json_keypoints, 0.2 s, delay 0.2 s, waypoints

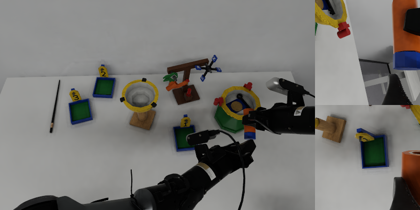R 288 -187 238, 42 40 -82, 0 -90 -44, 27. L 224 -154 229, 54 -81 -23, -27 -43 86, 38. Camera 18 67 782, 52 -2 -86, -4 -100 0
{"right": {"points": [237.7, -235.1, 335.5, 287.9, -166.3, 247.9, 287.6, -208.1, 227.3]}, "left": {"points": [159.8, -56.7, 257.6, 216.6, -166.4, 254.6, 232.1, -141.5, 204.3]}}

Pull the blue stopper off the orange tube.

{"right": {"points": [237.8, -235.5, 336.5, 287.2, -178.5, 242.6, 287.1, -196.4, 233.8]}, "left": {"points": [178.6, -78.6, 248.3, 235.6, -188.1, 246.9, 252.2, -163.6, 197.2]}}
